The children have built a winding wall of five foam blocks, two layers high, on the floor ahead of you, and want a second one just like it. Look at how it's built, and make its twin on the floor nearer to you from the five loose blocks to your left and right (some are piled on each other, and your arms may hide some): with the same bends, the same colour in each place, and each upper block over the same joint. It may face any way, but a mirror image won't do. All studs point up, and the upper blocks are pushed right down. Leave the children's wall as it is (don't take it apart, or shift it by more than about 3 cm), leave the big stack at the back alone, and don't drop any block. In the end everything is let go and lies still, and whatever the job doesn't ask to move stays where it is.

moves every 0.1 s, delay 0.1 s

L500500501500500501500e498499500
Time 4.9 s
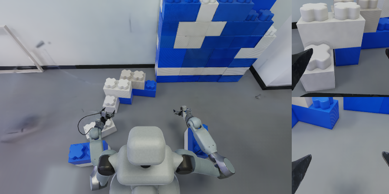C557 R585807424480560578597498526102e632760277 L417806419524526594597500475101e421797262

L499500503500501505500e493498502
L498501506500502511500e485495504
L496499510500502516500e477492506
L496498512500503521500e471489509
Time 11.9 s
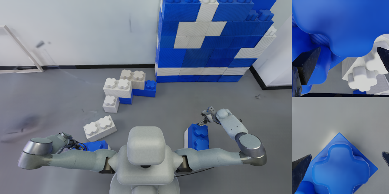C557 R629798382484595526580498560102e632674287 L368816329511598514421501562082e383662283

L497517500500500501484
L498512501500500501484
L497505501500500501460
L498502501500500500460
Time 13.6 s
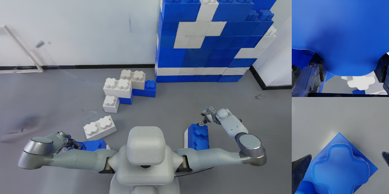C557 R629798382484595526580498560102e632674287 L367804329509599513421500561052e389656281

L520472512501499499490
L529485519501498499490
L548497527501497498490
L557501534501495499490
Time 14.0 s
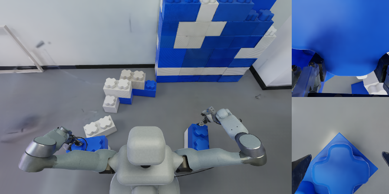C557 R629798382484595526580498560102e632674287 L376796336509599514418499557052e394650280

L565503535500495499490
L566503535500494499490
L566503535500494498490
L566504535500493498490
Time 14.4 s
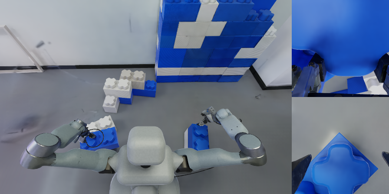C557 R629798382484595526580498560102e632674287 L400798351507599515412499547052e392652286

L565503536501493499490
L565503534501493499490e505504551
L565503533500493498490e520497563
L562505532499493500490
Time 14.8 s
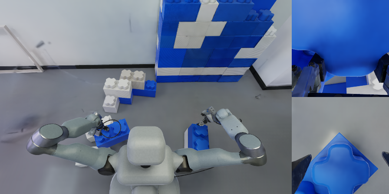C557 R629798382484595526580498560102e632674287 L424799365506599516406500533052e392657303

L556512532500493500490
L551519530501494499490
L546534525500495499490
L544545524500495500490e537528569
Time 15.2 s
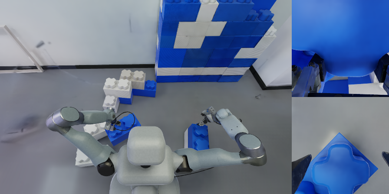C557 R629798382484595526580498560102e632674287 L445807378504598517403500523052e404661328

L542551522499495500490e540536566
L542552523499495499490
L542551525500495499490
L542550525500496499490
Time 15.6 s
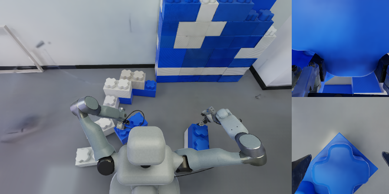C557 R629798382484595526580498560102e632674287 L461828387502599517401500515052e418676352

L542550525500496499490
L541550527501496500490
L533544522501497500490
L525539516501497499490e510548514
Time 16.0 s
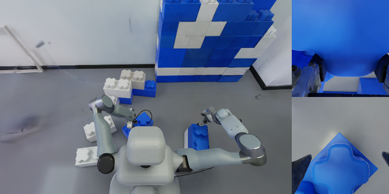C557 R629798382484595526580498560102e632674287 L475845394502599517401500511052e430693364

L512528511e495538507
L507519505
L503507504
L502501503
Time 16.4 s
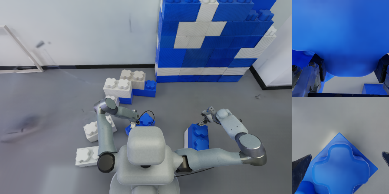C557 R629798382484595526580498560102e632674287 L479856397501599517400500509052e432706368

L503499503
L503499502
L502499502
L502498502
L502499502
L501499502
hold
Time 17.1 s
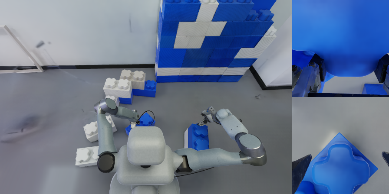C557 R629798382484595526580498560102e632674288 L480856398502598517400500509052e432707368

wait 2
R499508499500500500480 L500504500
R497516498499500500480 L499508500
R494532495499500501485 L499509499
R491541496 L498508498e488515499
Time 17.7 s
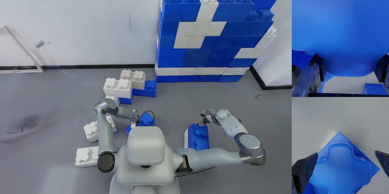C557 R629804381484595526581498559082e634677289 L480858398502598518400501508052e431708368

R492538497 L499505499499500500531e485514498
R495530499e507517510 L500503497499500500531
R499524502e505515509 L501501499500500500526
R500524501 L499502498499500500509
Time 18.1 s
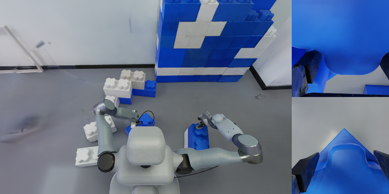C557 R627818380483595525580499559082e637685291 L480858399502598518400501509080e428712367

R499518502500500500484 L499502497e490508498
R500512502500500500484 L499502497e489509497
R501505503500500499460 L500502497
R501502502500501500460
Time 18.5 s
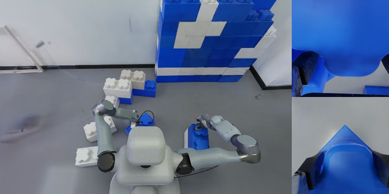C557 R627824380484596524581499559058e639690292 L480859398502599517400501509081e427713367

R500499503501500500460
R499499502501500500460
R499499502501500500460
R500499502500500500460
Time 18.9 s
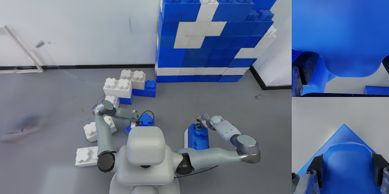C557 R627824380484596525581499559052e639690292 L480859398502599517400501509081e426713367

hold
hold
hold
hold
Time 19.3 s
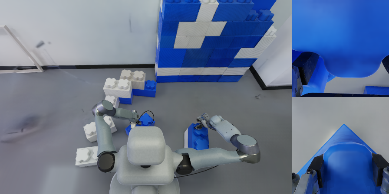C557 R627824380484595525581499559052e638689292 L480859398502599517400501509081e426712367

R500492500 L500493500
R500485500 L500486500
R500467500 L500469501
R500453499 L500456501
R498451500 L496457502
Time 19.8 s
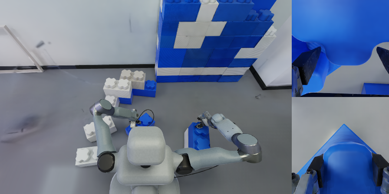C557 R627811381483595525581499559052e635682291 L479849398502599516400500508081e422706365

R494458499501499500490 L490464500501501500500
R478475500500496500490 L470478497500503500500
R466487503500494500490e491485505 L455488496500504500500
R445496505500490501490e493490514 L440495494500503501500
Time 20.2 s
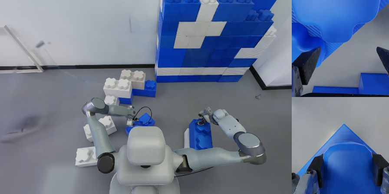C557 R620799382482595525578498562052e631672290 L468839398503598517401501512081e413697358

R435501505499487500490 L437495493500504500500
R428504503499485500490 L433495493499504500500
R428504503500483500490 L433495494499504501500e470483472
R428504501500482501490e487492536 L434495495500504501500e475483472
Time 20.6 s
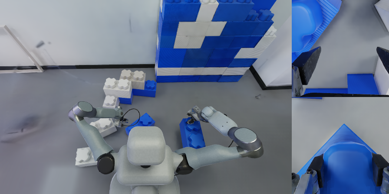C557 R593800384479595521564498576052e628670299 L442837395504599516402501520081e397692347

R429504500499482501490e481488542 L432495495500504500500
R430505498499481500490 L430495495500503500500
R429505497499481500490 L431495497501503501500
R430506495499481500490 L436495498501503501500e486492478
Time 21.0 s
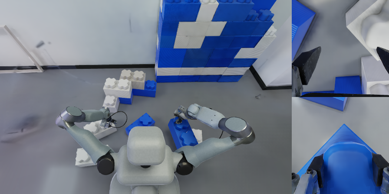C557 R565801384474596514543498590052e621668315 L416835393505599516404500528081e388688336

R432506495500482501490 L440496498500502500500e491492483
R444516495500485501490 L452503499500502501500
R454525496499488500490e471507544 L463510500
R464544496499491500490e471518550 L481513499
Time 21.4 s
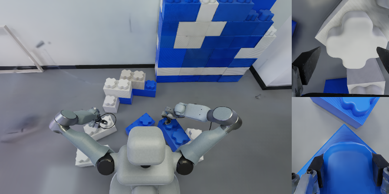C557 R542807383471595508523498597052e610670333 L397836392505599516405500531081e384688331

R469556498500493500490 L489514499
R473565495498494500490 L497509500
R471565496498494500490 L500503501
R472564499499495500490 L501499502
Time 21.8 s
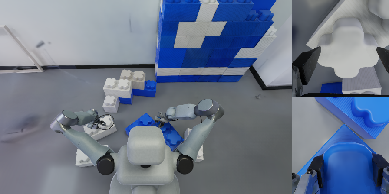C557 R530831383471595506513498599052e599683351 L394840391505599516405500531081e383690331

R472564499499495500490
R479556499499497500490
R485548499500498500490
R492533500
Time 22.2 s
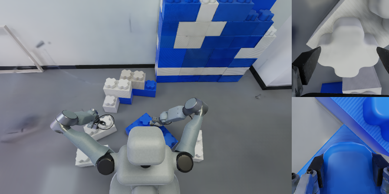C557 R521853383471595504508498600052e589700363 L394840391505599516405500531081e383690332

R496521500
R498509501
R499502501
hold
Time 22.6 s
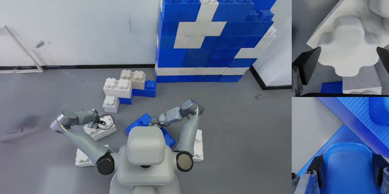C557 R520858382471596504508498600052e586706366 L394840391505599516405500531081e383690332

hold
R494501501 L499506500
R490503502 L499512500
R487505502 L500521499500501500500
R488506502 L500527499
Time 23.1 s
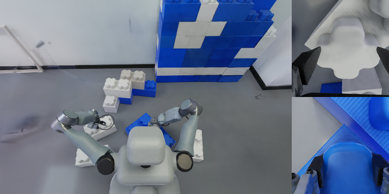C557 R517859383470595504508498600052e584707366 L394844392505598517405500531081e384693334

R492506501 L499527498
R496505500 L499525498
R499503500500500500531e506507499 L500522500
R499501500500500500531e507507498 L500521499
